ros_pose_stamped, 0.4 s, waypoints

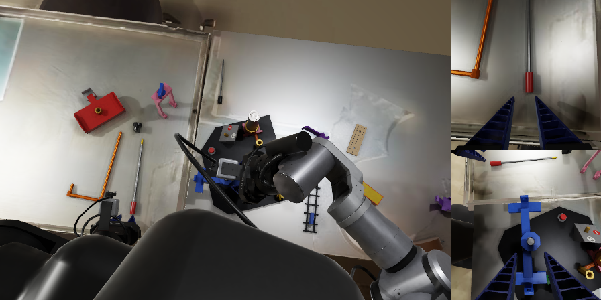R 279 25 123, -11 50 -86, 97 23 0, 41. L 88 278 7, 50 17 -85, 31 -95 -1, 33. Camera 140 -1 973, 23 9 -97, 35 -94 0
right_pose: {position: {x: 0.2787, y: 0.0255, z: 0.1233}, orientation: {x: -0.599, y: -0.756, z: -0.166, w: 0.206}}
right_gripper: {position: 0.0411}
left_pose: {position: {x: 0.0883, y: 0.2777, z: 0.0069}, orientation: {x: -0.949, y: -0.147, z: -0.274, w: 0.050}}
left_gripper: {position: 0.0326}

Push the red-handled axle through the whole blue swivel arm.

right_pose: {position: {x: 0.2798, y: 0.0247, z: 0.1257}, orientation: {x: -0.598, y: -0.756, z: -0.167, w: 0.206}}
right_gripper: {position: 0.0406}
left_pose: {position: {x: 0.1047, y: 0.2745, z: 0.0155}, orientation: {x: -0.974, y: -0.149, z: -0.166, w: 0.024}}
left_gripper: {position: 0.0337}
